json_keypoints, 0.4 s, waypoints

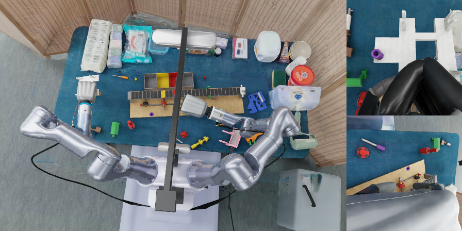R 287 -9 211, -7 55 -83, 9 83 54, 31, tips -12 98 120, -23 130 134, -28 81 85, -45 82 78, -63 85 73. L 345 419 178, 24 0 -97, 97 8 24, 6, tips -6 95 112, 14 110 142, 16 84 79, 34 89 74, 51 87 66. Camera -70 -10 1304, 29 3 -96, 9 -100 0
{"right": {"points": [294.6, -74.7, 310.9, 284.4, -30.2, 197.0, 289.0, 12.8, 225.0], "thumb": [-12.1, 97.8, 120.1], "index": [-23.4, 130.4, 134.2], "middle": [-28.1, 81.5, 85.1], "ring": [-45.1, 82.5, 77.7], "little": [-63.1, 85.3, 72.6]}, "left": {"points": [315.8, 418.3, 294.1, 357.7, 419.9, 180.9, 332.2, 417.8, 174.5], "thumb": [-6.4, 95.4, 111.7], "index": [14.3, 109.7, 142.0], "middle": [16.3, 84.0, 79.2], "ring": [34.1, 89.5, 73.7], "little": [51.4, 87.5, 66.3]}}

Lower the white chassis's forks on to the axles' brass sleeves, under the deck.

{"right": {"points": [289.8, -48.0, 298.0, 281.7, -3.7, 184.0, 282.9, 37.9, 210.9], "thumb": [-12.1, 97.8, 120.2], "index": [-23.4, 130.4, 134.3]}, "left": {"points": [292.7, 440.1, 295.5, 342.7, 418.4, 188.2, 323.9, 417.4, 181.5], "thumb": [-6.4, 95.4, 111.9], "index": [14.3, 109.9, 142.1]}}
